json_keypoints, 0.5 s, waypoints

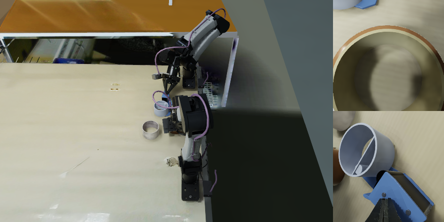R 115 -161 67, 23 63 -74, 42 -75 -51, 0. L 60 43 29, 11 -51 -85, -98 -21 0, 89. Camera 64 978 1099, 3 -70 -72, -100 -4 0
{"right": {"points": [87.4, -237.1, 155.5, 110.7, -153.5, 72.0, 119.2, -168.5, 61.8]}, "left": {"points": [47.4, 104.4, 131.1, 7.0, 31.8, 28.9, 113.2, 54.4, 28.6]}}

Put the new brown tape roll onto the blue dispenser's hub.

{"right": {"points": [85.9, -240.1, 151.6, 110.0, -159.9, 65.0, 118.1, -175.4, 55.3]}, "left": {"points": [50.1, 90.3, 133.0, 10.3, 14.6, 32.6, 117.5, 37.2, 32.7]}}
